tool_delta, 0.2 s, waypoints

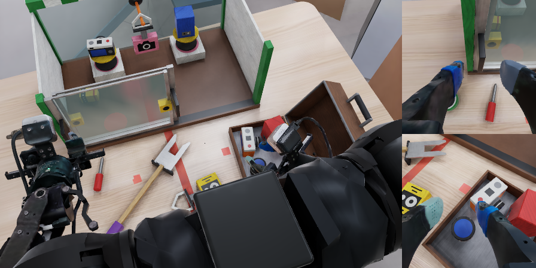R 115 696 335, -66 52 54, 63 0 78, 38. L -269 623 328, -25 50 83, 96 1 28, 37. Camera 787, 0 88 48, 100 0 0

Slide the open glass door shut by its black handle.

R538487518490501509498 L500500500500500500501
